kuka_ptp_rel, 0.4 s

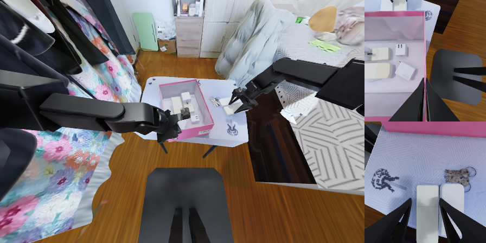R joints -70 46 87 -70 -25 71 7, 551 -250 37, -11 42 -90, 97 25 0, 57. L joints 69 -42 -105 129 62 13 -43, 386 37 95, 11 -55 -82, -98 -19 -1, 2. Torso joints 120. Base. Camera 220 24 472, 49 0 -87, 0 -100 0

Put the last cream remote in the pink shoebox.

R: PTP_REL {A1 0.29, A2 -0.21, A3 -0.09, A4 0.32, A5 0.71, A6 -0.10, A7 -0.48}
R: GRIP(57.4)
L: GRIP(0.0)
